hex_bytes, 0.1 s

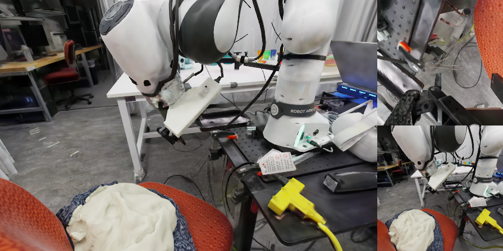R -6 277 459, 31 87 39, -70 49 -53, 68. Camera 408, -2 48 88, 100 5 0

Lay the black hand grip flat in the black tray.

95981F7E77DF7CE76E3AC
